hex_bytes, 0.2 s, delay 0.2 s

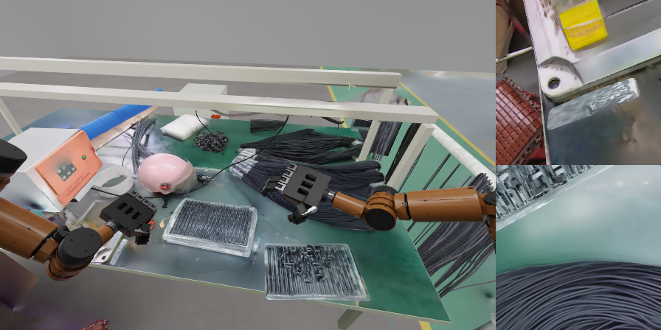R 142 632 533, -4 99 14, 34 15 -93, 110, tips -94 -59 160, -148 -175 145, -124 -197 143, -38 -91 42, -19 -109 35. L -432 749 511, -31 95 -5, -30 -5 95, 41, tips -95 77 146, -96 116 151, -73 135 149, -37 90 43, -19 109 35. Base. Head 0 39. Camera 787, 0 63 78, 100 0 0

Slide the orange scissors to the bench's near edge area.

800800800800800800444800800800800800800800800800800800800800800800804803816800800800BC1800800800800800800800800800800800800800800800800800800800800
